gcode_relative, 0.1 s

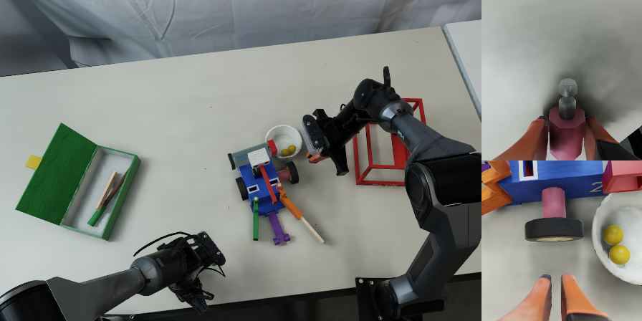R 326 -186 80, -11 43 -90, 99 11 -7, 0. L 87 148 16, -8 17 -98, -86 -52 -2, 22. Camera 9 -5 867, 39 -1 -92, -12 -99 -4

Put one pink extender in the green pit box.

T2 G91 G1 X0.2 Y-0.3 Z8.1 A0.0 B0.0 C0.0 S0.0
